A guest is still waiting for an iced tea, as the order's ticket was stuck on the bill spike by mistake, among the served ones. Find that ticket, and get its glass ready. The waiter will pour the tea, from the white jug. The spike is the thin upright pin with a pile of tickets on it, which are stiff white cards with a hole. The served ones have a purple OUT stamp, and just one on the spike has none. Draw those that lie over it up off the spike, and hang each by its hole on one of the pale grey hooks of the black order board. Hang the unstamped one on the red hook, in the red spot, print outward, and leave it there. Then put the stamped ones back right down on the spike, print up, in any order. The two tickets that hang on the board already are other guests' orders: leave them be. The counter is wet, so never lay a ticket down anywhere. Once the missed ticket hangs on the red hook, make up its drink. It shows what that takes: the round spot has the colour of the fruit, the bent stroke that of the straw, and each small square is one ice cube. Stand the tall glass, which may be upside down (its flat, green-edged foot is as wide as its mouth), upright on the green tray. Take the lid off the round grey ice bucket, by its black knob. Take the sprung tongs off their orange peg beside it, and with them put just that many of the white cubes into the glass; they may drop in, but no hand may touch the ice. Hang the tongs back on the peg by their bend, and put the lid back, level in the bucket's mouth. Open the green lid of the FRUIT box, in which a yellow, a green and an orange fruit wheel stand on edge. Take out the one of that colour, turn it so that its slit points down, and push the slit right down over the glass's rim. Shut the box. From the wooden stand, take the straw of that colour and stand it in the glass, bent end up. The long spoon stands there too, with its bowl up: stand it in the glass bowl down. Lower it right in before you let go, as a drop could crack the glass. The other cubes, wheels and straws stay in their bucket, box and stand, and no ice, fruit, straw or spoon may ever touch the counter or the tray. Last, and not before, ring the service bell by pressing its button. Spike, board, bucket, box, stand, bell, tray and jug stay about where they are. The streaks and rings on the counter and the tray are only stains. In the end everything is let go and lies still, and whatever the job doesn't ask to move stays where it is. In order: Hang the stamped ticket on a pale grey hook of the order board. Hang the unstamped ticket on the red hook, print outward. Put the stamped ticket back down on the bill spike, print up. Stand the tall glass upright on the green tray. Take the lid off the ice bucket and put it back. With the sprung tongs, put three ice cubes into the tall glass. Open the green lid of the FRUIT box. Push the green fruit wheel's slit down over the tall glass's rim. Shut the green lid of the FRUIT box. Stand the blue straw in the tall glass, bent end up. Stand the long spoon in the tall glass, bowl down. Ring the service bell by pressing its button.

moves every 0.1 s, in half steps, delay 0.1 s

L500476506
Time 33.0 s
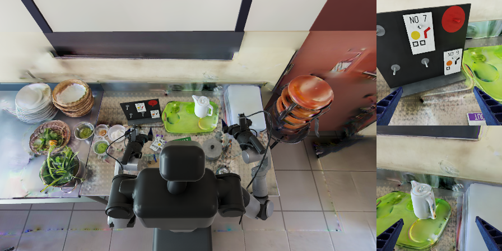C562 R561757406469526591595500533103e589770287 L431789404512527596599502487104e421783274

L500454515
L500416525500498500500
L499398531e450498585
L502380534503498499500e438490604
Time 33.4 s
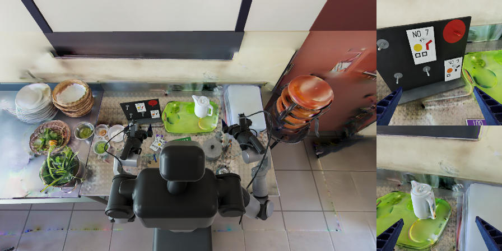C562 R561757406469526591595500533103e589770287 L431779407511529595599501488104e419784282

L504384535500498500500
L509380532497496497500
L511378531495492496500
L524382524490486493500
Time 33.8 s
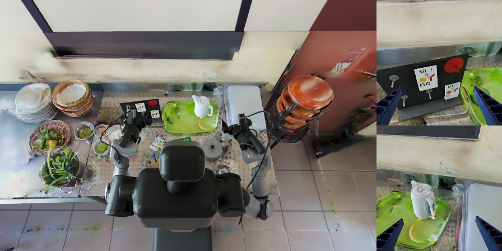C562 R561757406469526591595500533103e589770287 L432757414508533594600499491104e411779308

L532388519485482489500e518406674
L544412508481480486489e440354642
L542434499479478487489
L537464489474476490488e366234564
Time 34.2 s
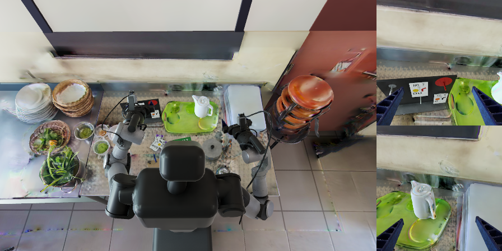C562 R561757406469526591595500533103e589770287 L439738416502543590599488504097e408758337

L528476484470468488494e426242548
L522486478466464487492e480278536
L522488478470464488494e521330526
L529494482476472488492
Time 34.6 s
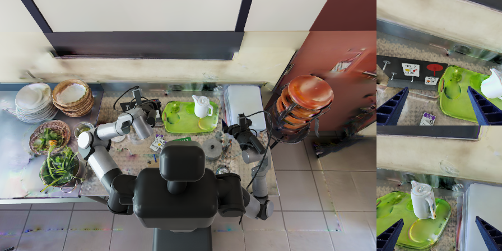C562 R561757406469526591595500533103e589770287 L447735412492561579595480525085e396718347

L534508479476476488495
L534518477475476486493e542442513
L532524479475476486495
L528534477475476486490
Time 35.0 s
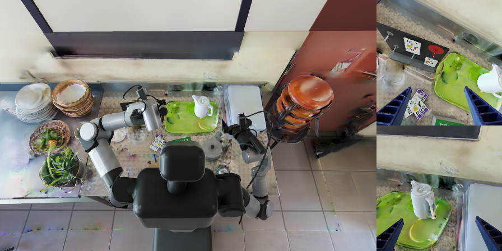C562 R561757406469526591595500533103e589770287 L454738407486575564586477546077e403703351

L527544473475476486492e532486510
L523554474475476486495e523492507
L521560473475476488500
L510540482483486493500
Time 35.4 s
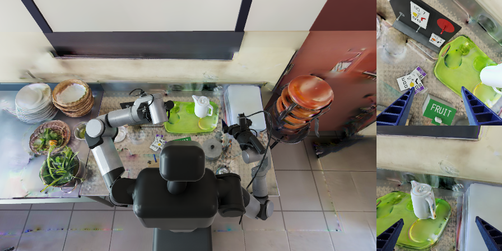C562 R561757406469526591595500533103e589770287 L460747402485587547574478564068e409701353

L507542483485488493500
L509558480483482488500e496500499
L509558480482484490500e497494497
L499556483485486493500
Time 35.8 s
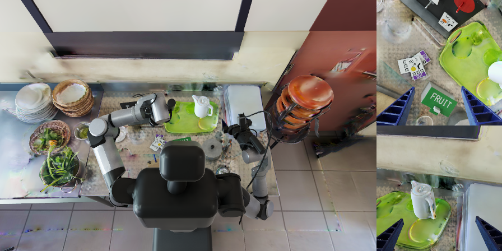C562 R561757406469526591595500533103e589770287 L462758397487593534565482574068e410704354

L504564480486486491500
L503574476483484493500
L503546484489492494500e496498499
L500546485489492494500e493494496
